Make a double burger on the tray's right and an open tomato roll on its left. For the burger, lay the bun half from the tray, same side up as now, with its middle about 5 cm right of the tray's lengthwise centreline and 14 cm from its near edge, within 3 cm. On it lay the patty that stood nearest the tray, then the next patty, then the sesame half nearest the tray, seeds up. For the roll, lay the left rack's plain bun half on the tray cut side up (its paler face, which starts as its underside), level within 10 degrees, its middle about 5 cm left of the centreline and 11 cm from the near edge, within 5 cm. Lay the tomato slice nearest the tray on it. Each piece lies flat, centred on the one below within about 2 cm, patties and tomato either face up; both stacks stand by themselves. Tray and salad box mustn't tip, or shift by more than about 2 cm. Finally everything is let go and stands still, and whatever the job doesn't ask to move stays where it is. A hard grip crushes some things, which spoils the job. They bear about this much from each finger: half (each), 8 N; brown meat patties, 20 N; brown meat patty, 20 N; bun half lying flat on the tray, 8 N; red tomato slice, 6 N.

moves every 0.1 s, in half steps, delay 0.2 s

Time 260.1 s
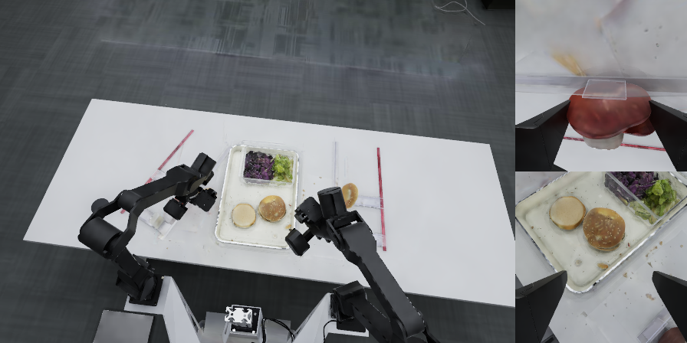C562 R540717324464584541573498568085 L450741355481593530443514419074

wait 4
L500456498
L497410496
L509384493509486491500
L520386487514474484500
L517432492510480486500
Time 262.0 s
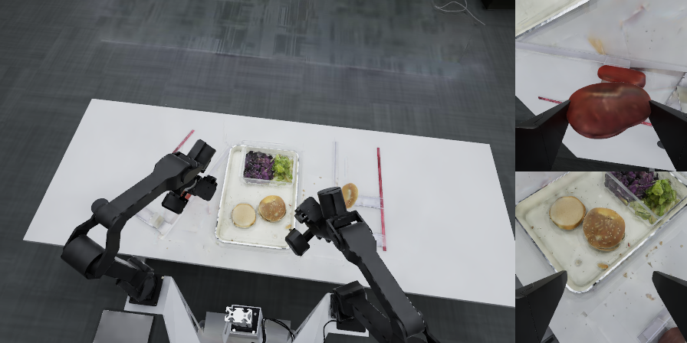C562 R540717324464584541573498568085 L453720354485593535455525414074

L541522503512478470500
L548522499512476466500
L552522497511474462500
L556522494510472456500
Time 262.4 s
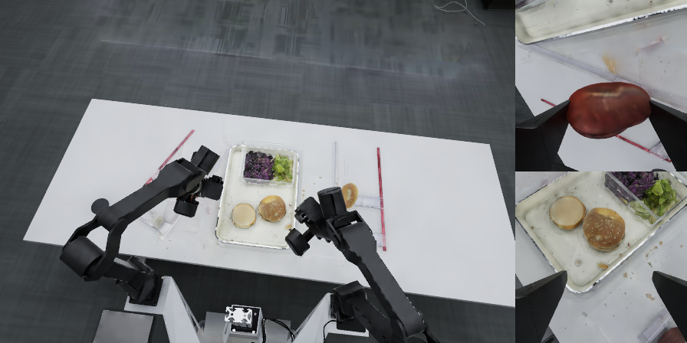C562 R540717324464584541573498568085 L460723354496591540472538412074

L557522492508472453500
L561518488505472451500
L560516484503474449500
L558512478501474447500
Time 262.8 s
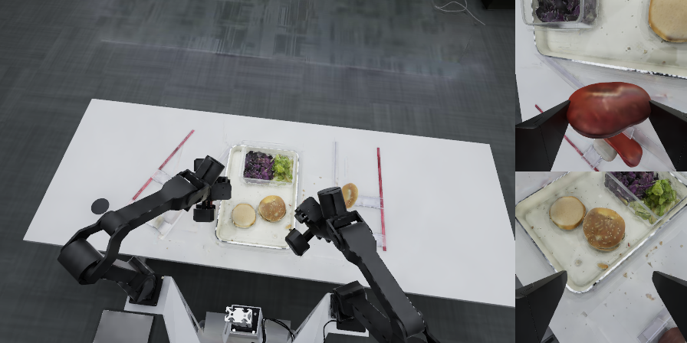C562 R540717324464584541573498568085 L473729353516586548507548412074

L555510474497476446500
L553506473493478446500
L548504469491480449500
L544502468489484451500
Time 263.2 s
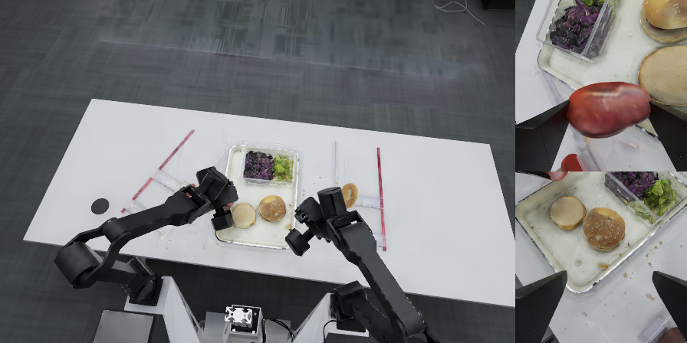C562 R540717324464584541573498568085 L483731349534578552535541416074

L538500469488486455500
L532498469486488459500
L528494470487490463500
L522496471488492469500
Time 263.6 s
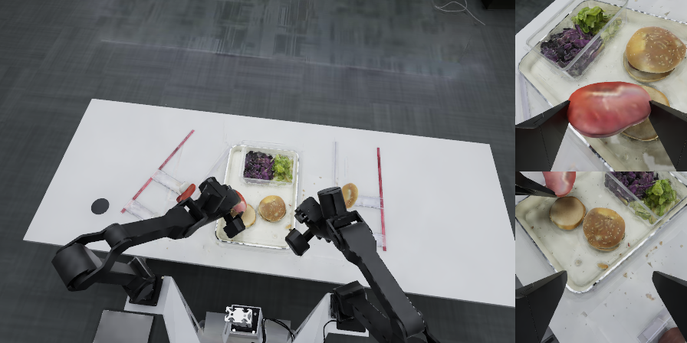C562 R540717324464584541573498568085 L492731343552568552555520419074

L517496476491494475500
L510496485491496481500
L507498491494498489500
L503498495
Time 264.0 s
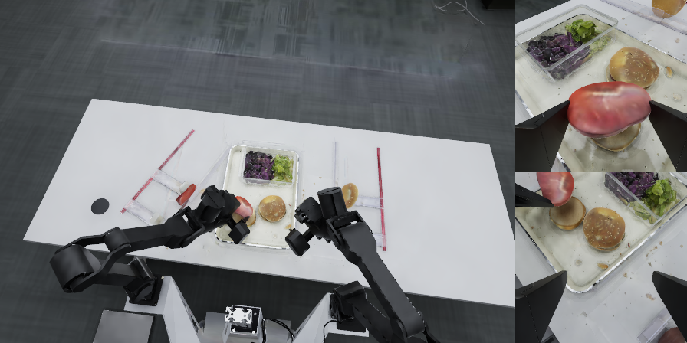C562 R540717324464584541573498568085 L496730338561561551562503422074

hold
hold
hold
hold
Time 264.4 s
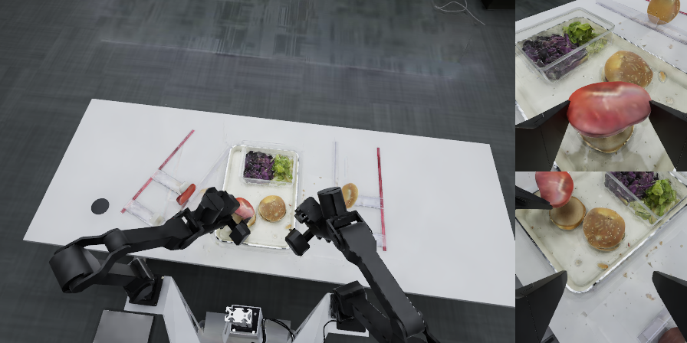C562 R540717324464584541573498568085 L497730337563559550562499422074

L500512500
L500524500
L500532500
L500532500
L500530500
L500532500
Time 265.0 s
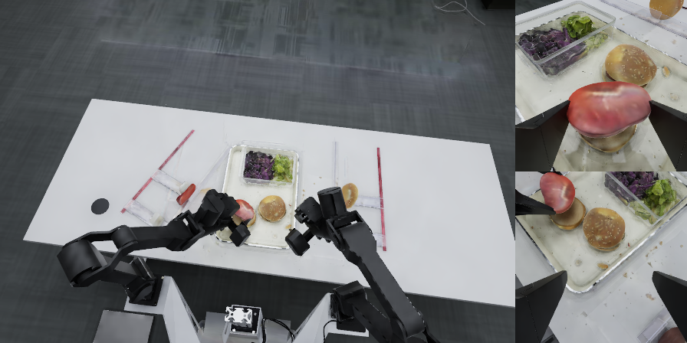C562 R540717324464584541573498568085 L497735337563559550562499422074

L500532500
L502530500
L502518500
L500510500
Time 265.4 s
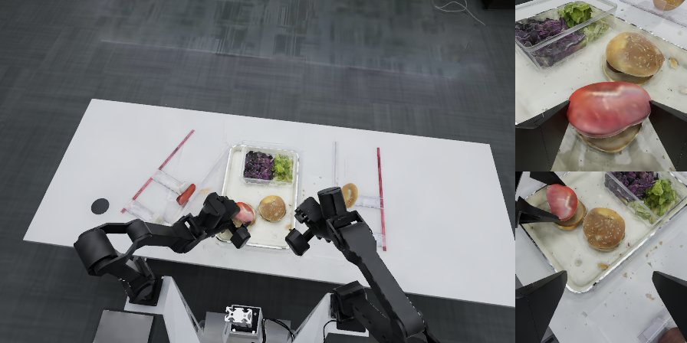C562 R540717324464584541573498568085 L497741337563559550562499422074

L500510500
L500506500500502500512
L500504500500502500512
L500500498500500500506
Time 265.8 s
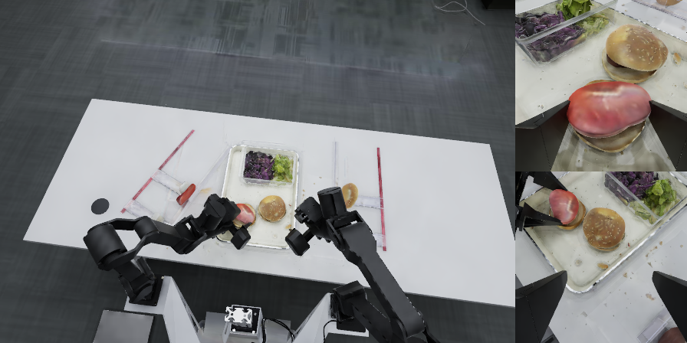C562 R540717324464584541573498568085 L497743337563559550562499422077

hold
hold
hold
hold
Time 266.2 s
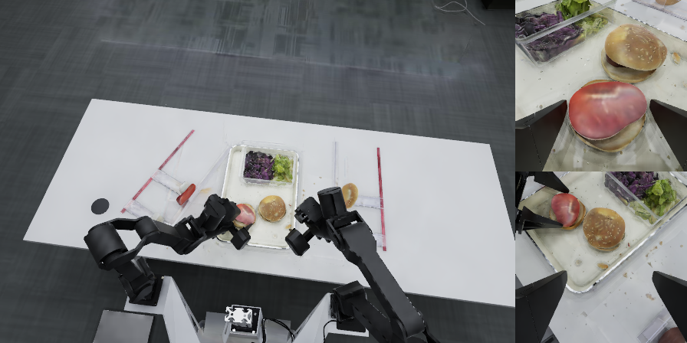C562 R540717324464584541573498568085 L497743337563559550562500421085

L486460490
L475418479
L459404467493500507500
L450408458488500516500
L443410453484500518500
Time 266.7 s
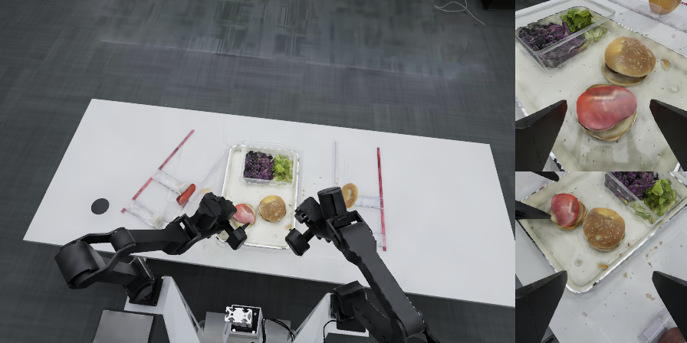C562 R540717324464584541573498568085 L493730334563561549562500422085

L443410455485500520500
L445408455484500518500
L443406455484500518500
L466444472491500511500
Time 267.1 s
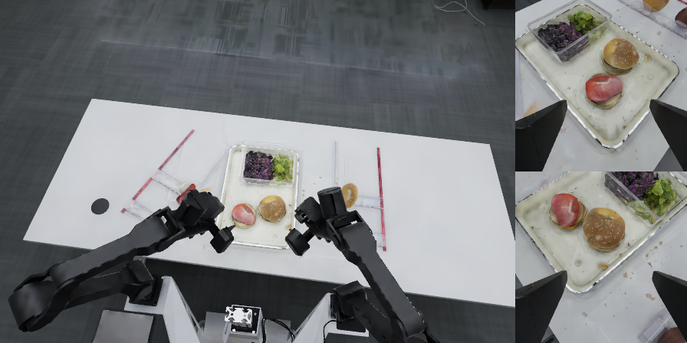C562 R540717324464584541573498568085 L481712324553574542562499422085

L489482491
hold
hold
hold
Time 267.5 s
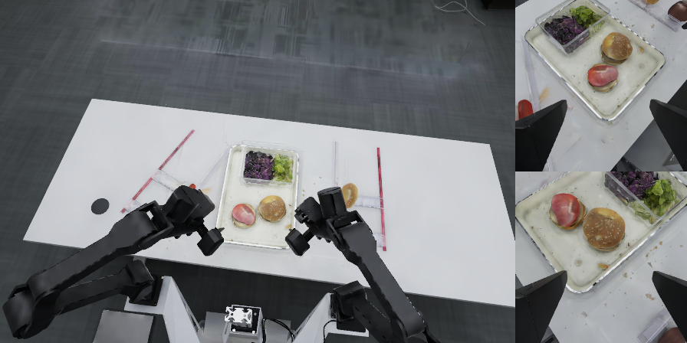C562 R540717324464584541573498568085 L477705321550578539562499421085

hold
hold
hold
hold
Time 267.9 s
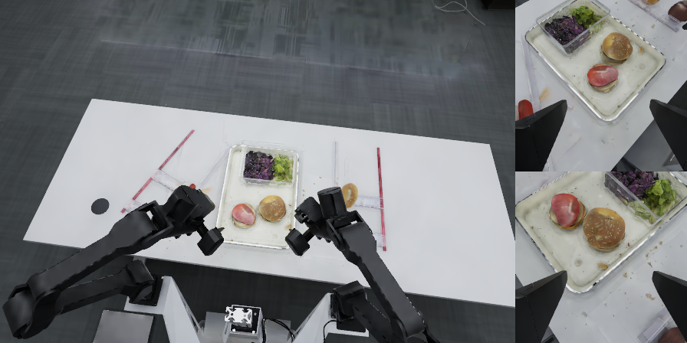C562 R540717324464584541573498568085 L477705321550578539562499422085

hold
hold
hold
hold
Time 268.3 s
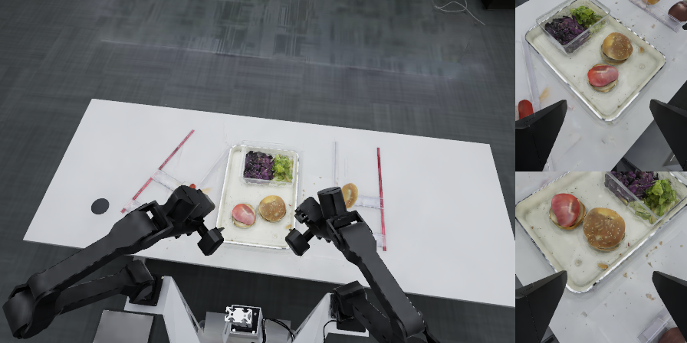C562 R540717324464584541573498568085 L477705321550578539562499422085

hold
hold
hold
hold
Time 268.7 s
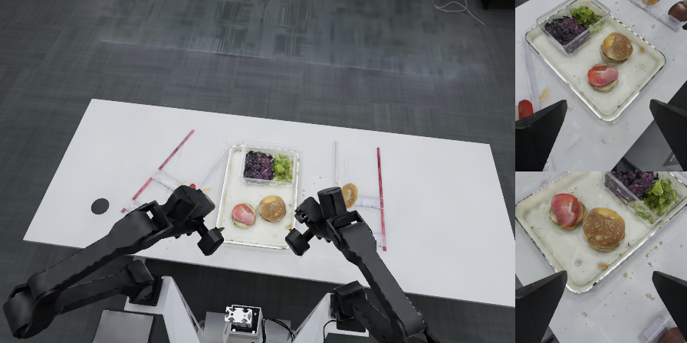C562 R540717324464584541573498568085 L477705321550578539562499422085

done
